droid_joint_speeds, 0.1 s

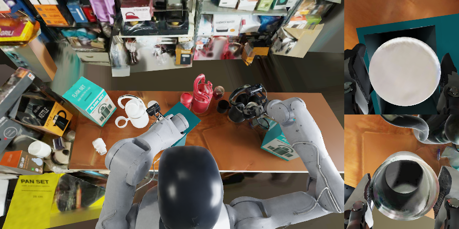R joints 63 -24 -41 -93 19 -2 70, 488 -361 384, 44 20 -88, 40 -91 0, 72. L joints -68 -104 60 -100 -152 41 14, 452 97 277, 41 30 -86, 62 -78 2, 76. Camera 54 25 1272, 41 2 -91, 1 -100 -1

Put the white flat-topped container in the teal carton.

[0.00, 0.00, 0.00, 0.00, 0.00, 0.00, 0.00, 0.74, 0.48, -0.02, -0.08, 0.14, -0.41, -0.08, 0.85, 0.71]
